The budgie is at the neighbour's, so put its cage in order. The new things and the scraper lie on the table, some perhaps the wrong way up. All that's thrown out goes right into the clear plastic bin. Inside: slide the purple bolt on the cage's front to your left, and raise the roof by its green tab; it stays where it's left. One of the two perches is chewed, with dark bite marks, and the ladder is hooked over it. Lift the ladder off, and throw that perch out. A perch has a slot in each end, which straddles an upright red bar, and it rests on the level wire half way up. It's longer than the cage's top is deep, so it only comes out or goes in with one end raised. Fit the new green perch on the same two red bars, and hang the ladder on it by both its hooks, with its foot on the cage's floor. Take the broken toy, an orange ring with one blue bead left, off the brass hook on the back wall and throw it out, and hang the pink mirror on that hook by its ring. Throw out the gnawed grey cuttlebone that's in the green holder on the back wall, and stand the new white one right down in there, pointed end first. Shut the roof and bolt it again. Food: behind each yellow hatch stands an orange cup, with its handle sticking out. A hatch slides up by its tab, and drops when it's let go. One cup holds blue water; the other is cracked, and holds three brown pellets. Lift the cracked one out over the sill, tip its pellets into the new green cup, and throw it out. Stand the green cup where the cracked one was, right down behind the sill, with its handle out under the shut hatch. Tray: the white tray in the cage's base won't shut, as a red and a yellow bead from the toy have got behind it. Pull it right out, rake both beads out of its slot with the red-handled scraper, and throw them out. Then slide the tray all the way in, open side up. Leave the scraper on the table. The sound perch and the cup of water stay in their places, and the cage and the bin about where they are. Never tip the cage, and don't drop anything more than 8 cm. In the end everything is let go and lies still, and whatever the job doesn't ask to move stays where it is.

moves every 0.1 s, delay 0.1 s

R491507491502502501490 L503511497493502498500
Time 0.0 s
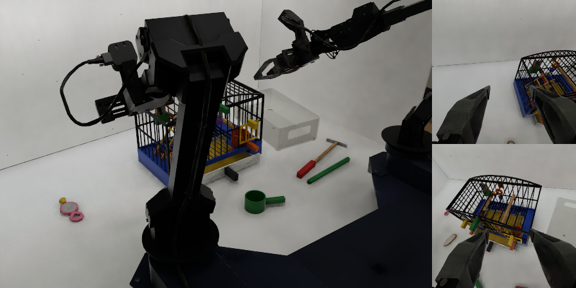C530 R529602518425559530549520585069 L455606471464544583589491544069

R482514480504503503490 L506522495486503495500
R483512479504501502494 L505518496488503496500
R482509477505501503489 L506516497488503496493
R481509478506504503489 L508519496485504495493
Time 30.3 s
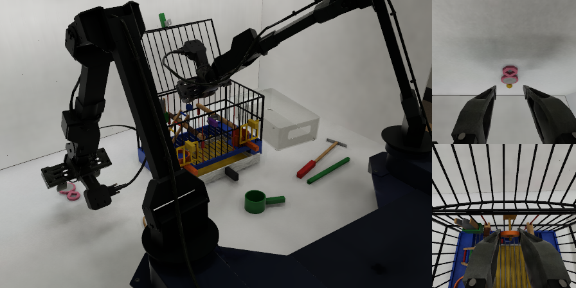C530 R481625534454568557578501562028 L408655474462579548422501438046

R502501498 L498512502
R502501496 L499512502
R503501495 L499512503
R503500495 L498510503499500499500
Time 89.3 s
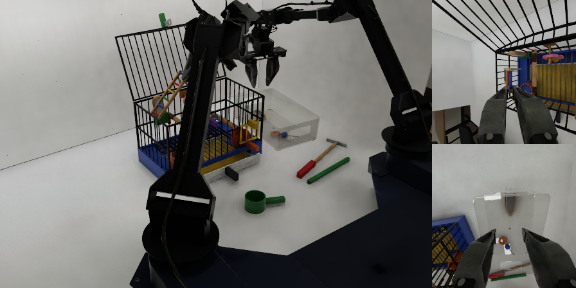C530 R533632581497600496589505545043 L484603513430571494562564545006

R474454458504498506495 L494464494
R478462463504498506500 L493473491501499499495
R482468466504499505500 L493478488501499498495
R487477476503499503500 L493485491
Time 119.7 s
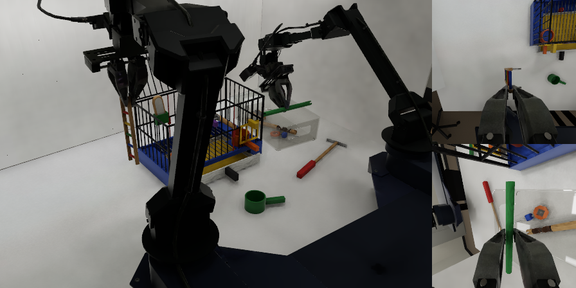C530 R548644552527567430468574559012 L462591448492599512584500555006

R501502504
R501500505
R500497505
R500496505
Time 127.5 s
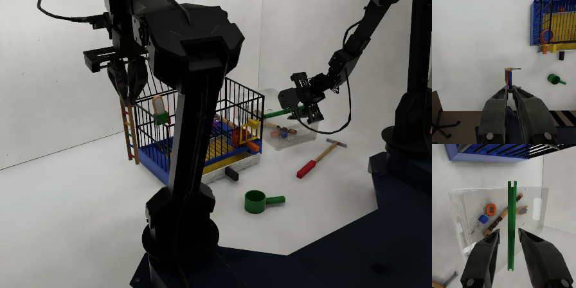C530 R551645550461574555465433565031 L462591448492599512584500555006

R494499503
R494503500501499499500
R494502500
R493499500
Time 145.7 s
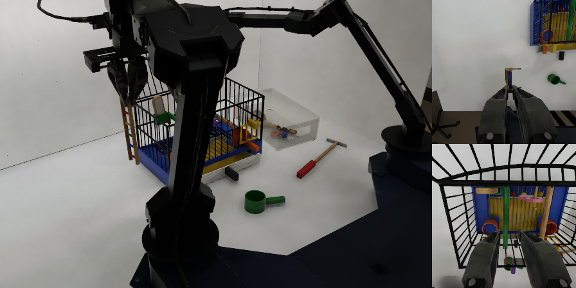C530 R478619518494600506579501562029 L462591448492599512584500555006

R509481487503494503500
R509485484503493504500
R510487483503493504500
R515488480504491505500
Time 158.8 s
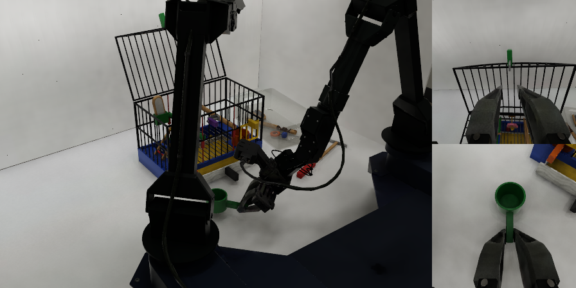C530 R513657454442580514526502597011 L479581541441541569578506562025

R498502497 L485493517510504501500
R498501498 L486495515508503501500
R498503498 L486497512504501501500
R497504497 L490499512503501500500
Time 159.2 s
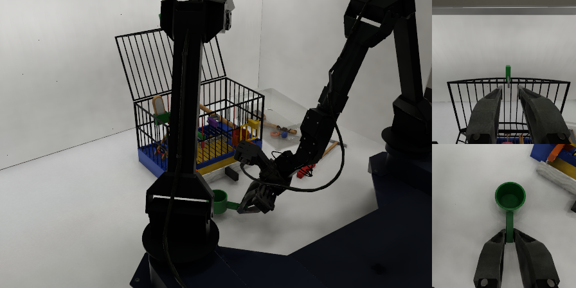C530 R513658454442580514526502597011 L476577545443534575580500560025

R497503498 L492499510
R497503497 L492501508
R498504498 L492506508499500501500
R498504497 L491508507
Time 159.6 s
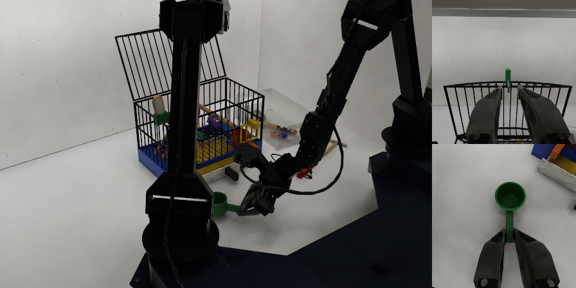C530 R513660454442580514526502597011 L475578548444532576581498559025

R498503498 L492506506
R497502497 L494504505
R497503498 L495501504
R498505497 L496500503
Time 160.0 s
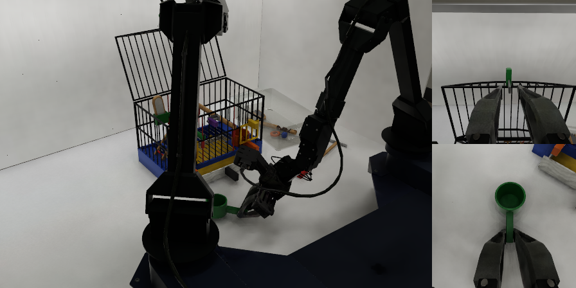C530 R513661454442580514525502597011 L474579549444533576581499559025

R498506498 L495500503
R498504497 L495500503
R498502497 L496501502
R497500498
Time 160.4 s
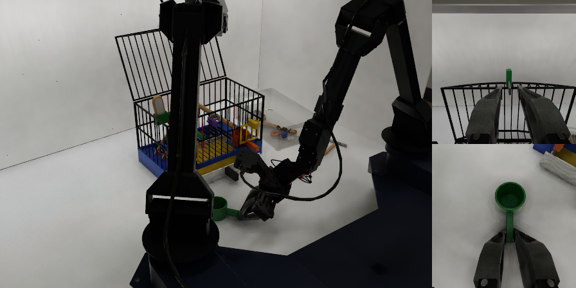C530 R513663454442580514526502597011 L473579549444533576580499559025

R498499497
R498499497499500500523
R498499497499500500523
R498499498500500500518
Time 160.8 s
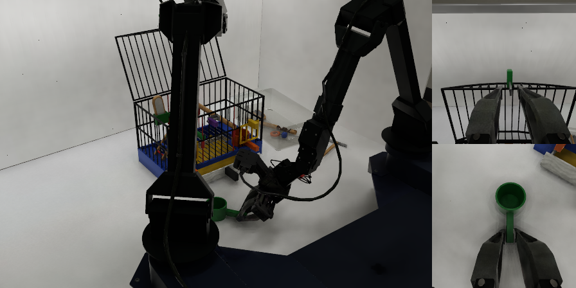C530 R512663454442580514526502597030 L473579549444533576580500559025

R499499498
hold
hold
hold
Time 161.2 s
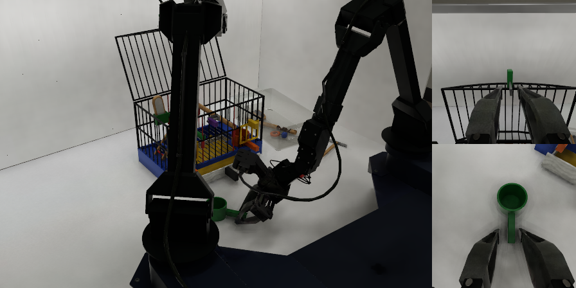C530 R512663453442580514526502597033 L473579549444533576580500560025

hold
hold
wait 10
R504489501 L492505512
R508477500 L484509523
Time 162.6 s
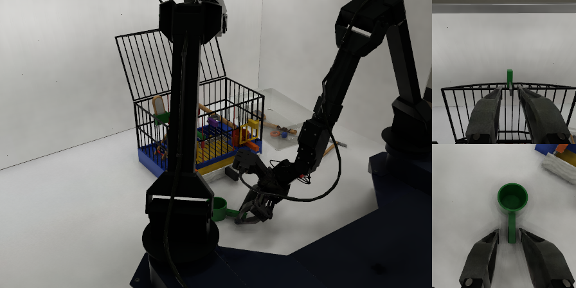C530 R512663453442580514525502597033 L473580550444533576581500559025

R511472500 L478512527
R512477501 L484507517
R511482503499502501500 L492501507
R511486509500503501500 L499498502
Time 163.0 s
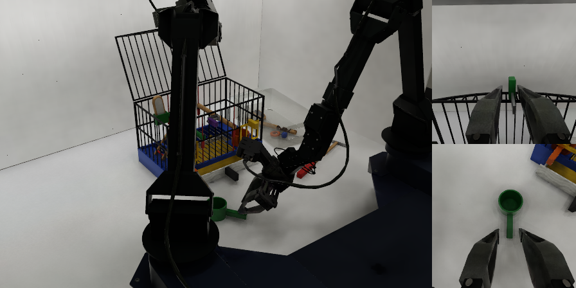C530 R514654453441580514525502597033 L466583557443533576580500560025

R511489513501503501500 L501498501
R512491520502505503500 L502499501
R513494527503506504500 L502498501
R515496536504508505500 L501498501500500499475
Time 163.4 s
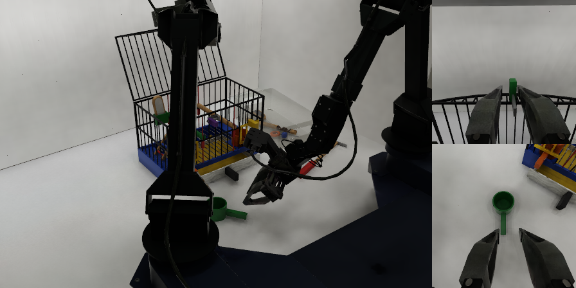C530 R517651456439578517528501596033 L466583557443533576580500560025

R517496543504510505500 L500500500500500500475
R518496544505510506500 L499499499500499500488
R519496543505509506500 L499501499500499500489
R520495542505509506500 L500500499500499500489
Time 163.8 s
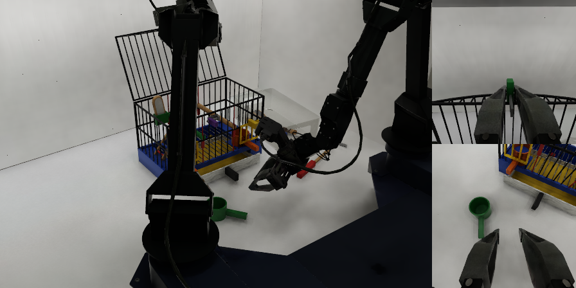C530 R523648470435571528539499592033 L467583558444533576581500559012

R520496542504509506500 L499500499500500500489
R521497542504509506500
R523498543505509506500
R524500542505509504500
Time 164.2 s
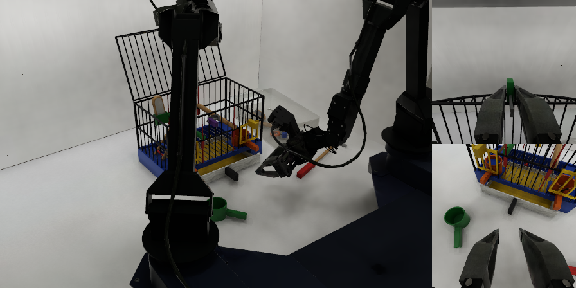C530 R528646481433564536547499588033 L467582557444533576581500559012

R525500542505509504500
R527499542504509505500
R526498540504509505500
R524498538504510505500 L507494488
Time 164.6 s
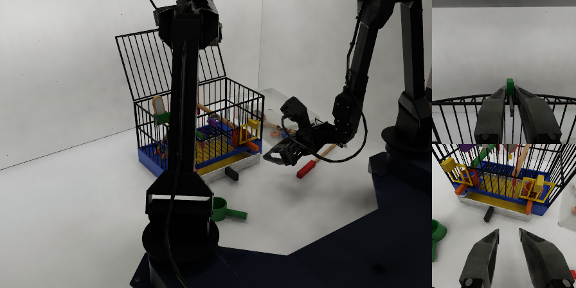C530 R535644496432555548557499582033 L467583557444533576580500559012

R522498536504509506500 L515488477
R522498537504510507500 L521483469
R518500526503507504500 L516489476
R514502513501504501500 L517490475
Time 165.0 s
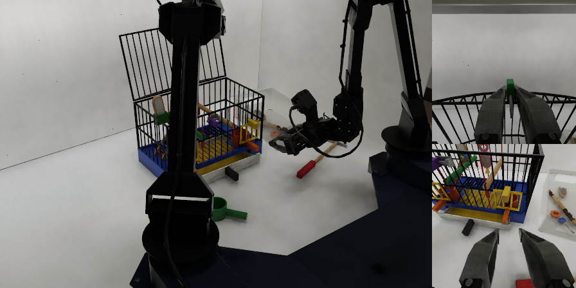C530 R539642507432547557564501576033 L472579551444533576581500559012

R510504503 L520492470
R510505501 L520494471
R510505501499502497500 L520496470
R509505502499502497500 L521498469
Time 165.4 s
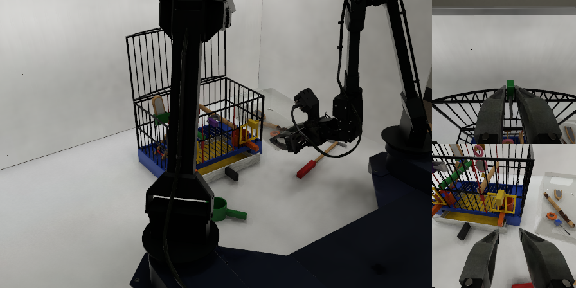C530 R540642508432545558565502576033 L479577542445533576581500559012

R509504502499501498500 L523502466
R507502502 L522504466
R505502501 L523508466
R502502500 L521510467
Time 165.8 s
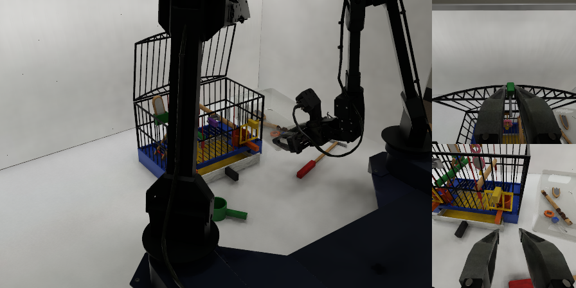C530 R542642509433546558566501575033 L487578531445533577581499559012

R501501500 L521513468
L520516469
L519518469
L519520471
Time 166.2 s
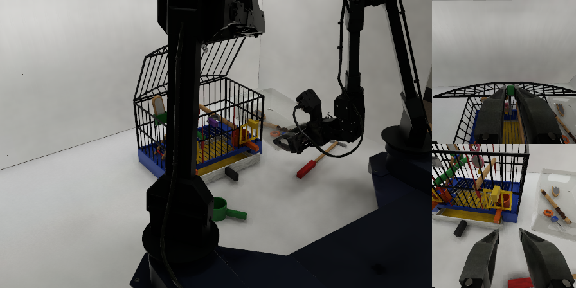C530 R542643509433546558566501575033 L494583520445533576581499559012

L517523472
L517526473
L515531476
L514534478499499502490
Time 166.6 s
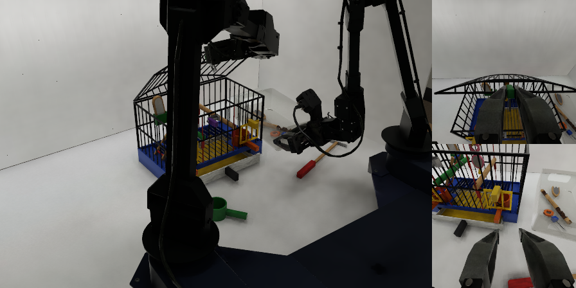C530 R542643509433546558566501575033 L501592512445534577581499559012

L509527485
L509530485
L510535483
L510542483
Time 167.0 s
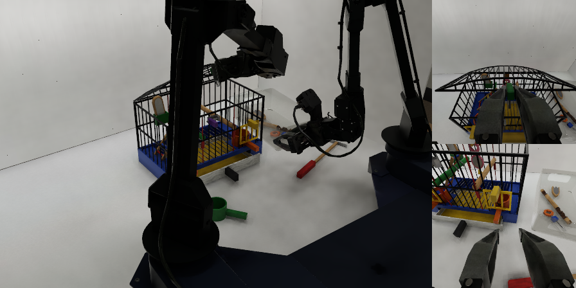C530 R542643509433546558566501575033 L504599507445532577581499559012

L509544484497500501490
L506534489497500502490
L504531491497500501490
L502530492
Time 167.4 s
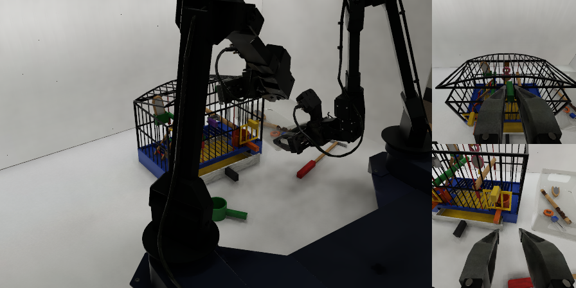C530 R542643509433546558566501575033 L507609503445532577581499559012

L503530493
L503527493497499501490
L502519495
L502518496
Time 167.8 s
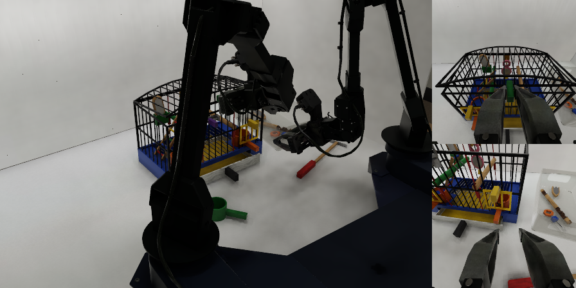C530 R542643509433546558566501575033 L508616502445533577581499559012

L501518497
L502519497499500501490
L502517497
L503516498
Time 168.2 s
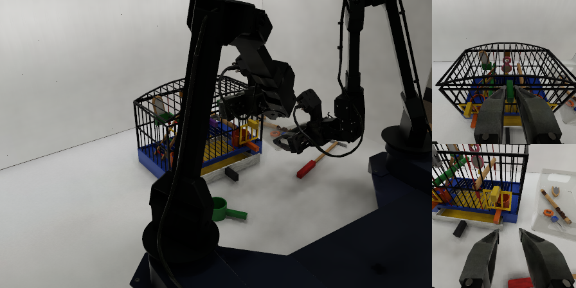C530 R542643509433546558566501575033 L508619501444533576581499559012

L503516498
L503515499
L503512499
L502509499
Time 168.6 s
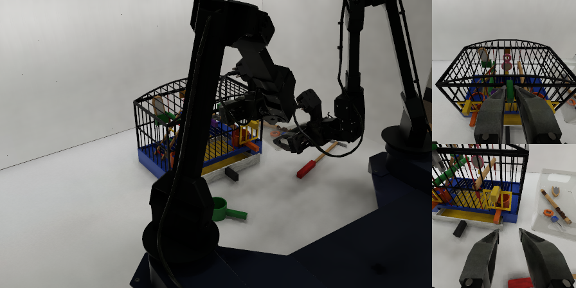C530 R542643509433546558566501575033 L508621501444533576580499560012

L502508499
L503508499
L502508499
L502509499
L502508499
L502508499
L502509498
L502508499
L502508499
L502509498
L502508499
L502508499498500500514
L502508499498500500510
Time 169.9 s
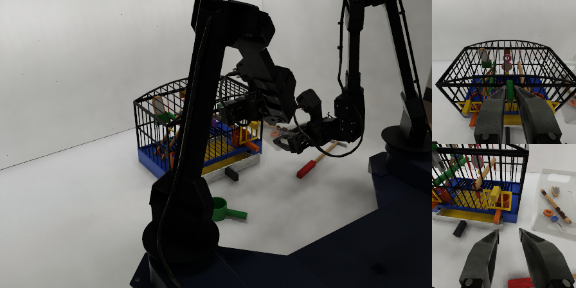C530 R542643509433546558566501575033 L508621501444532576580499560013

L502508499498500500508
L501503499
hold
hold
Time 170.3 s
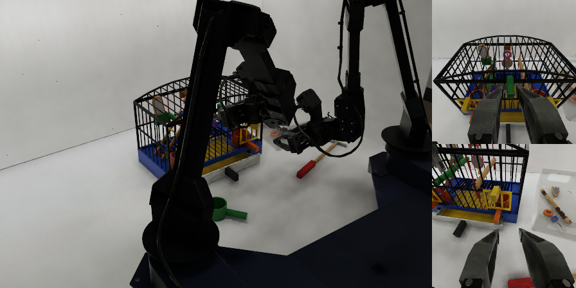C530 R542643509433546558566501575033 L508624501444534576580500560022

L506493493501500500500
L511486487502500500500
L514484482
L514485480
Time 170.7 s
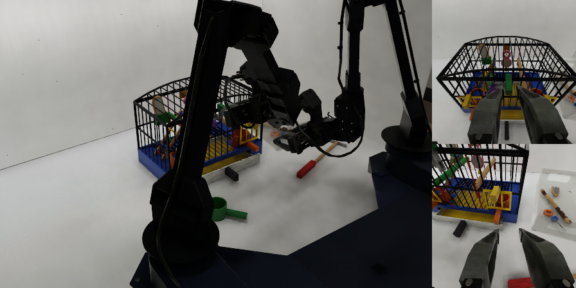C530 R542643509433546558566501575033 L512621498444533576580498560022

L502502481
L492514484500500502500
L488516489
L488517491
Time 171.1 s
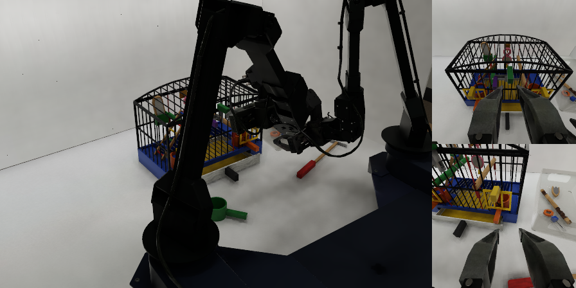C530 R542643509433546558566501575033 L513624492444532576580498559022

L488516491500500502500
L489515492
L489512493501500502500
L489509497
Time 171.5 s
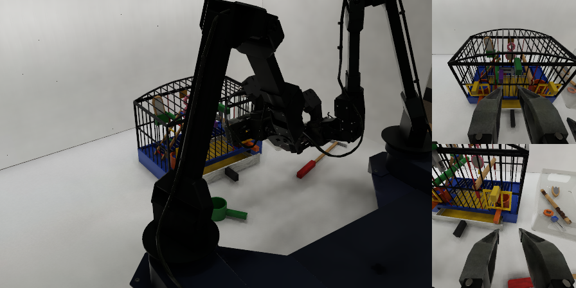C530 R542643509433546558566501575033 L511628490444531577581498559022

L488507500
L487506502
L488505503
L489506502
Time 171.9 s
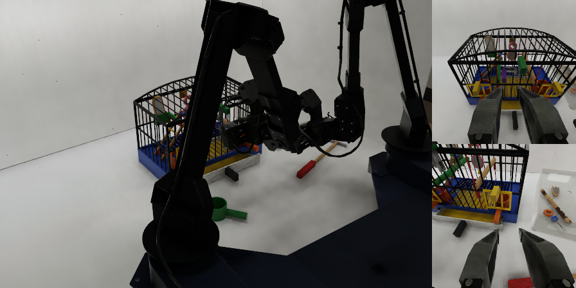C530 R542643509433546558566501575033 L509630491444530577581498559022

L491505501
L493504499
L494503499
L495502498
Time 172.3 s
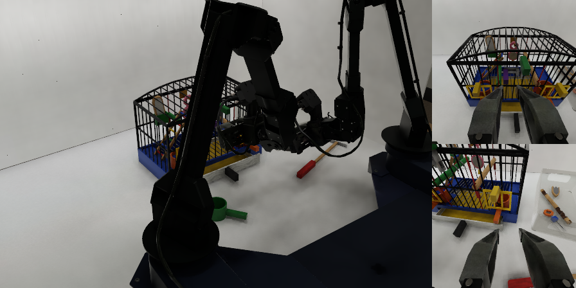C530 R542643509433547558566501575033 L507630492444530577581498559022

L495502498
L494502498
L496502499
L498501499
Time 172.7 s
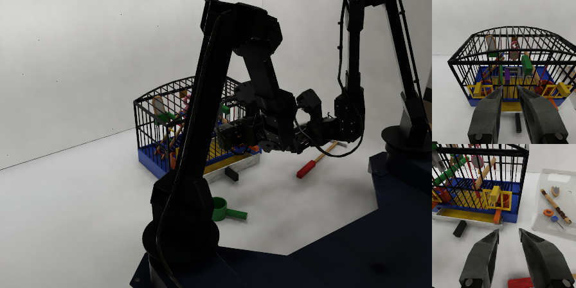C530 R542643509433547558566501575033 L506631492444530577581499559022

hold
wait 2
L497499506
L494497513501500500500
L490500513
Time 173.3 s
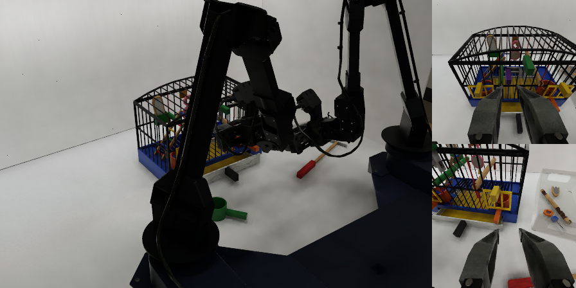C530 R542643509433547558566501575033 L505631492444530577581499559022

L489500513500500501500
L495499510
L499498507
L509496510
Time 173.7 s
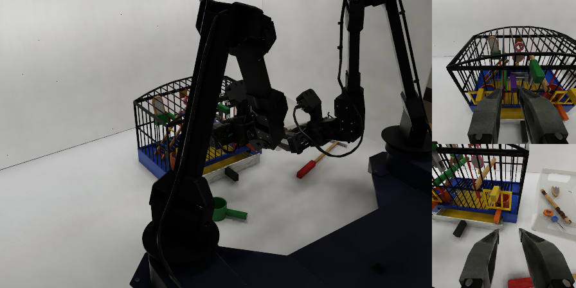C530 R542643509433547558566501575033 L501632495443530577580500560022

L516495514502501499500
L518495515
L518496513
L518497511
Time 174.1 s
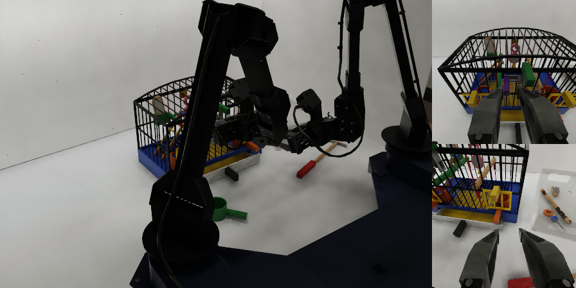C530 R542643509433547558566501575033 L504632498443530576580499560022

L517499509500501500500
L514499506
L510497504
L509497503
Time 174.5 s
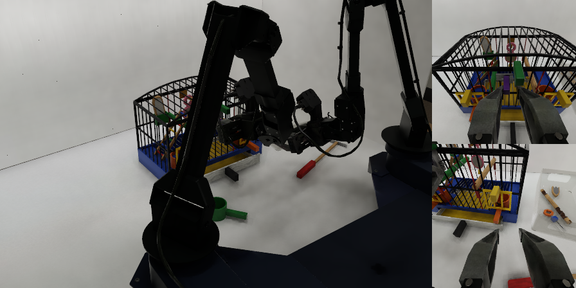C530 R542643509433547558566501575033 L506632500442530576580500560022

L509496503
L506493497
L502492492
L502491492
L503494491
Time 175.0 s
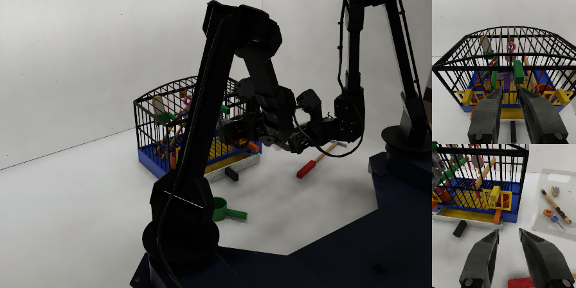C530 R542643509433547558566501575033 L507632498443531576580500560022

L504497491
L505498490
L505497491
L505497492
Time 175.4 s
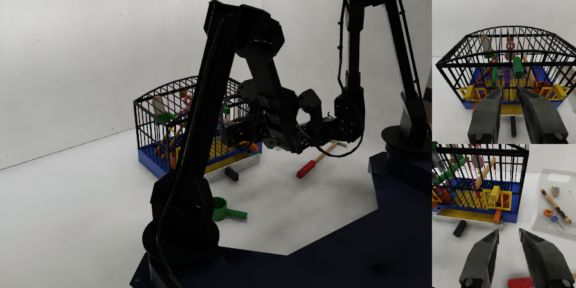C530 R542643509433547558566501575033 L509632495444530577581500559022

L504498492
L505498492
L503498493
L501497496
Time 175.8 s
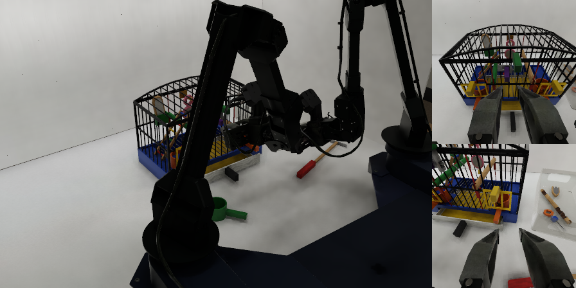C530 R542643509433547558566501575033 L510632493444530577581500559022

L499497498
L498497498
L499496499
L499496499
L499497499
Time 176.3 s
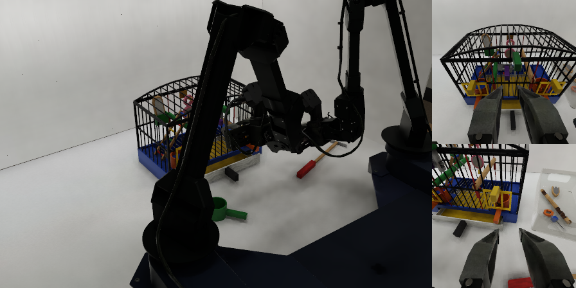C530 R542643509433547558566501575033 L510632493444530577581500559022

hold
hold
hold
hold
